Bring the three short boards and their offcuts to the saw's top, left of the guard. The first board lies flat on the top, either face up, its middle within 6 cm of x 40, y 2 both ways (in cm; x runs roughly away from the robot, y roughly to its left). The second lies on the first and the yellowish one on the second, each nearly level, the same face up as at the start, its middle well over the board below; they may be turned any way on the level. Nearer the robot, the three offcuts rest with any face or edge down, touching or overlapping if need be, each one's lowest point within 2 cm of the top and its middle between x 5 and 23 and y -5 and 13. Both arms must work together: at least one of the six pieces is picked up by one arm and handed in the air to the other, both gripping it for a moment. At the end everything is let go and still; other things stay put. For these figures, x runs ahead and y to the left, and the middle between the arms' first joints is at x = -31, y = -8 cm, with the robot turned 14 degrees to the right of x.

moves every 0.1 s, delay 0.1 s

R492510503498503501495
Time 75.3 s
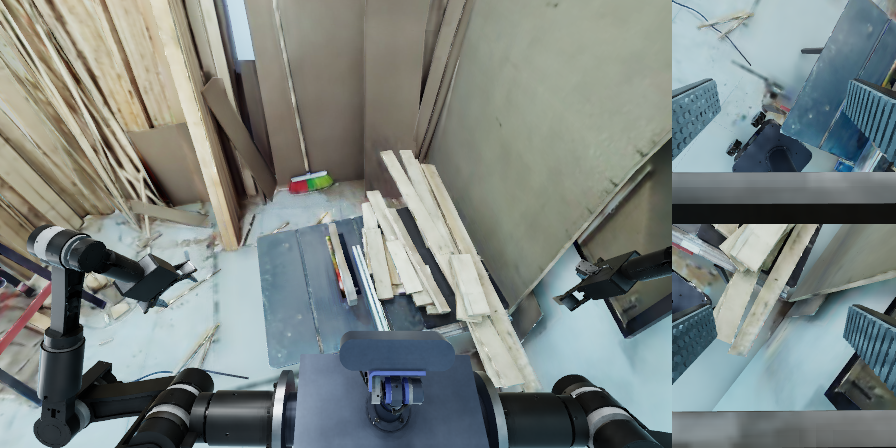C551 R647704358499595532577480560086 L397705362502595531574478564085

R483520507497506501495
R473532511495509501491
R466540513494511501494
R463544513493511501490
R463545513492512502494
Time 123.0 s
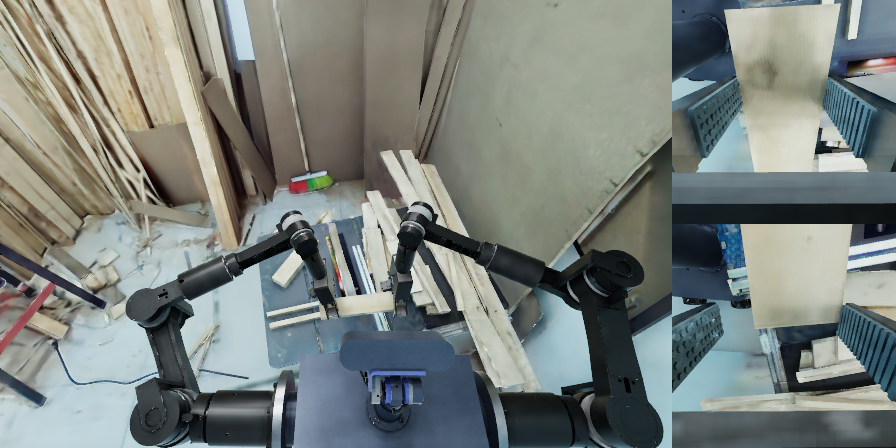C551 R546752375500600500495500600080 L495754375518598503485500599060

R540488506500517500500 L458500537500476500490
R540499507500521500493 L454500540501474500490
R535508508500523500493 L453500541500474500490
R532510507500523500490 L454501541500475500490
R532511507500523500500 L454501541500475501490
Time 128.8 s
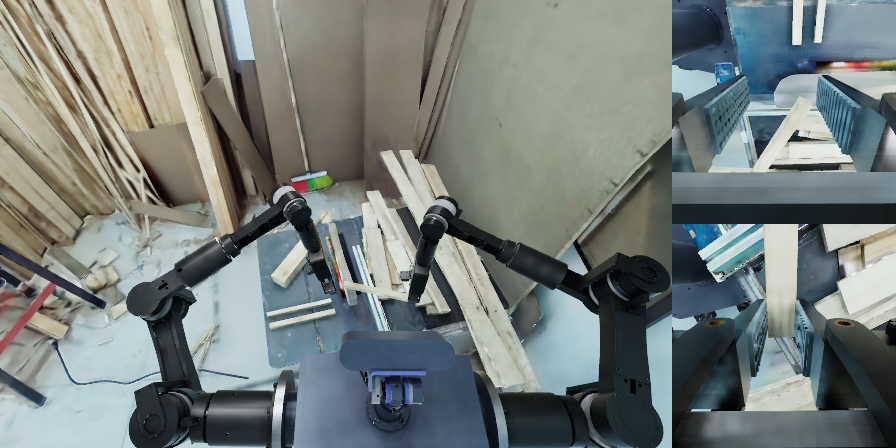C551 R554754378501600500517500599019 L498740381517598502484501599050

R463500492500481500490 L524500474500510500500
R473500494500487500490 L516500482500507500500
R486500497500493500490 L508500491500503500500
R496500499 L502500498
hold
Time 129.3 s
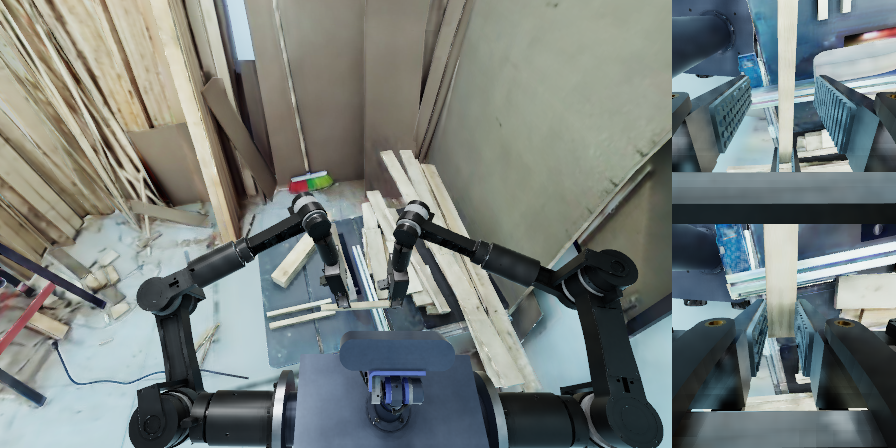C551 R542754375500600500496500600019 L506740373517598500495501600048

hold
L500510501
L498519502
L498526502
L498529502501501500500
L499524501501501500493
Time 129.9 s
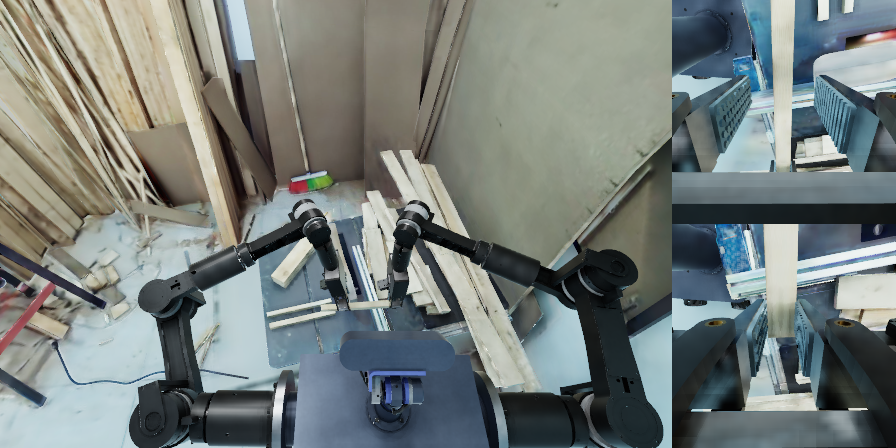C551 R542754375500600500496500600019 L506749374518598501495500600048

L500517500500500500493
L500509500500500500462
L500502500500500500468
L500500500500500500479
L500500500500500500492
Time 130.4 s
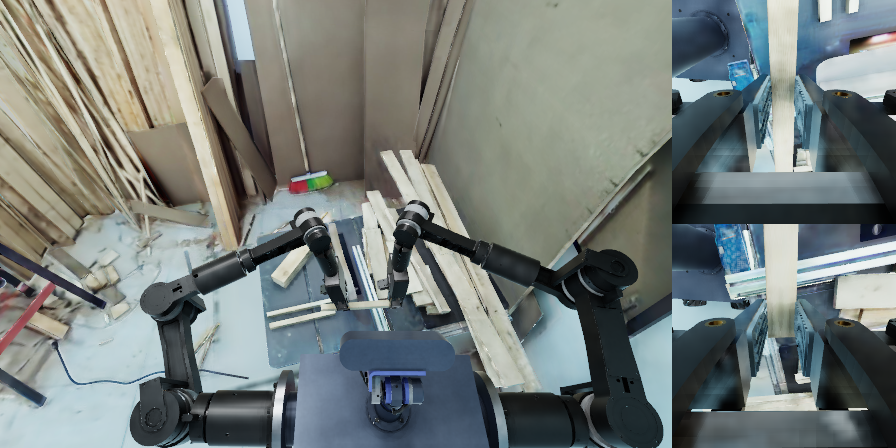C551 R542754376500600500496500600019 L506753374518598501495500600017

L500500500500500500492
L500500500500500500492
hold
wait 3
R500500500500500500522
R500500499500500500522
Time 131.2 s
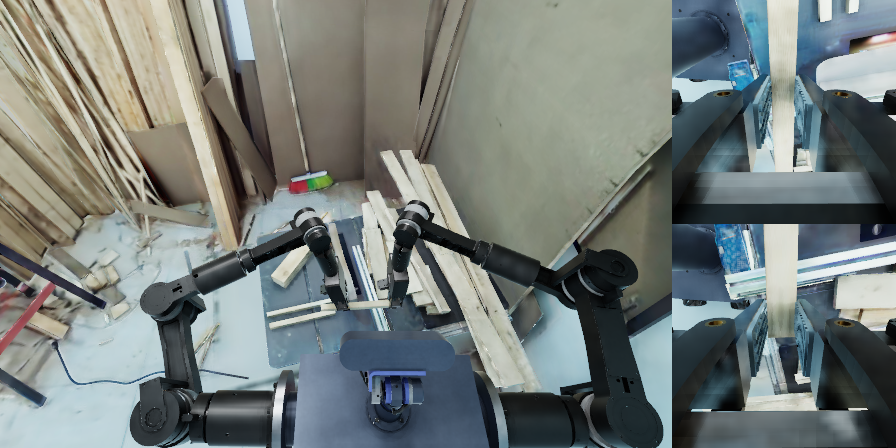C551 R542754376500600500495500600022 L506753374518598501495500600017

R500500500500501500518
R500500500500500500505
hold
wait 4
R507492500 L487500499500498500490
R514484500 L473500498500497500490
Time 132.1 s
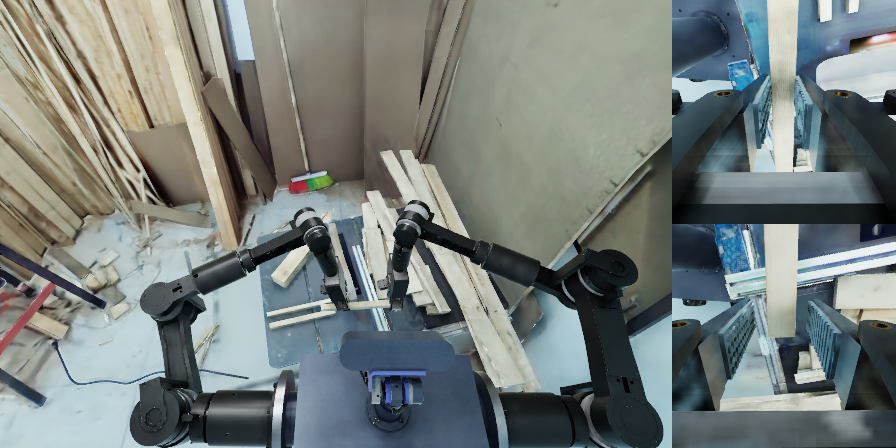C551 R542753375500600500494500600039 L504753373518598502494499600017

R524477499 L457500498499495500490
R533472499 L445500498499494500490
R537475498 L440500498500493500490
R539478497 L440501496500493500490
R531484498 L442510499500493500490
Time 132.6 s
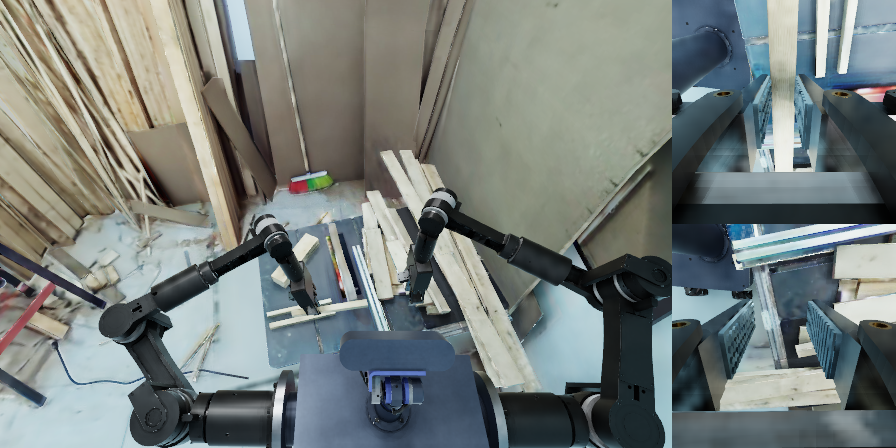C551 R559740375500600500495500600039 L476754370518598502485500599017

R521490499 L444520500500493500490
R510495500 L459537501499495500490
R503499500 L473550502499496500490
L487554503
L497556502
